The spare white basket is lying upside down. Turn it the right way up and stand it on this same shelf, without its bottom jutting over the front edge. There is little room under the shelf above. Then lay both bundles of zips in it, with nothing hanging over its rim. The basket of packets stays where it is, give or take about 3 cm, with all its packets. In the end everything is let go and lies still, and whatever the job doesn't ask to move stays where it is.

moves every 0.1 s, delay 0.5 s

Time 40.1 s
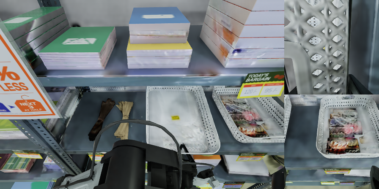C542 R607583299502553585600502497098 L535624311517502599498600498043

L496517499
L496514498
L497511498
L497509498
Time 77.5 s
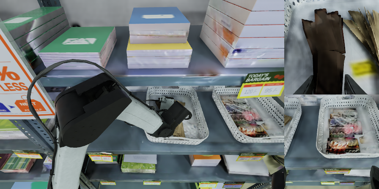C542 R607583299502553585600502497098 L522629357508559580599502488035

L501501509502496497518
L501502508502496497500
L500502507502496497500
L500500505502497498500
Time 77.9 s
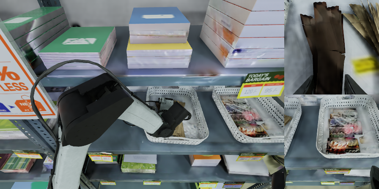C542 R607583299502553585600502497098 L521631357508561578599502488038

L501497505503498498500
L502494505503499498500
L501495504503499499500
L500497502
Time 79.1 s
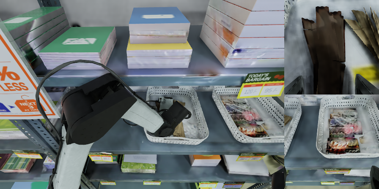C542 R607583299502553585600502497098 L522631359507560580600499492060

L498465497515501500500
L497452491515502500500
L499437488516502498500
L497429483515502497500
L493430478514503497500
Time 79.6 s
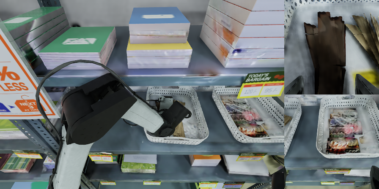C542 R607583299502553585600502497098 L522630360506556582600499494060

L484449469510504500505
L478465463507506501505
L479479467504506502500
L478486467502507501505
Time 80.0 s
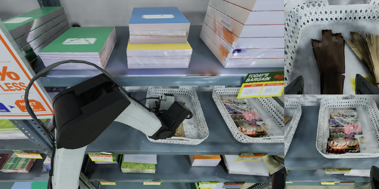C542 R607583299502553585600502497098 L521619359506545589600500493060

L477489465501508501505
L479493466501507501500
L479493464500508501500
L477496463500508501500
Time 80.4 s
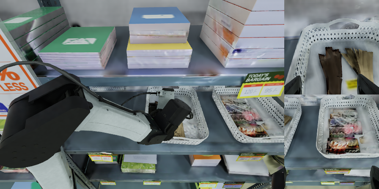C542 R607583299502553585600502497098 L518604351511536593599498489064

L476499466499508503500
L476500468499507503509
L478503471499506504509
L478507472498506505500
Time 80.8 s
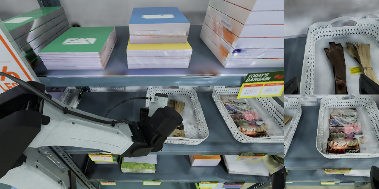C542 R607583299502553585600502497098 L512601341517534593599498483069

L479507476498505504500
L482507482498503504500
L484508484498503504500
L485509485498503504500
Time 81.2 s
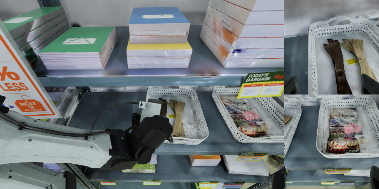C542 R607583299502553585600502497098 L507598332524532592597496476075

L485510486498503504500
L485509487498502503500
L486509487498502503500
L486509487498502503500
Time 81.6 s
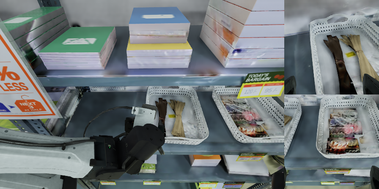C542 R607583299502553585600502497098 L503597326528532590596497472077

L487509489498502503500
L488509492499501503500
L490509494499501503500
L491509494499501503500
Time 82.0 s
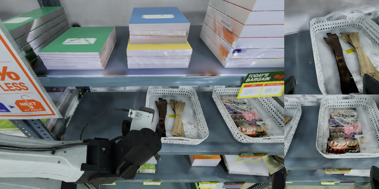C542 R607583299502553585600502497098 L501597323530533590595497470077

L491509495499501503500
L491509495499501503500
L493507496
L496503498
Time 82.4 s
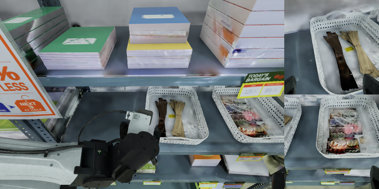C542 R607583299502553585600502497098 L500597321530533589595497469077

L498502499
hold
hold
hold
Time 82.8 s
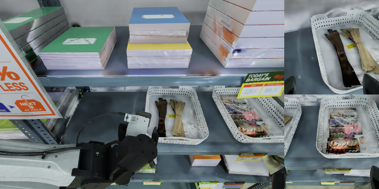C542 R607583299502553585600502497098 L499599321530534589595498468077

hold
hold
hold
hold
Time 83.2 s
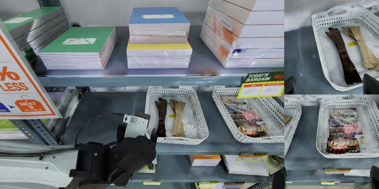C542 R607583299502553585600502497098 L498600320530535589595500468077

hold
hold
hold
hold
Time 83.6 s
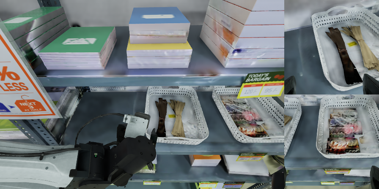C542 R607583299502553585600502497098 L498600320530535589595500468077

hold
hold
hold
hold
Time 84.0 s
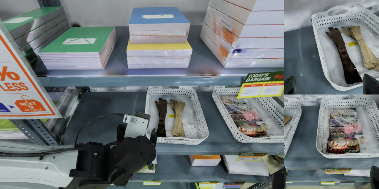C542 R607583299502553585600502497098 L498600320530535589595500468077

done
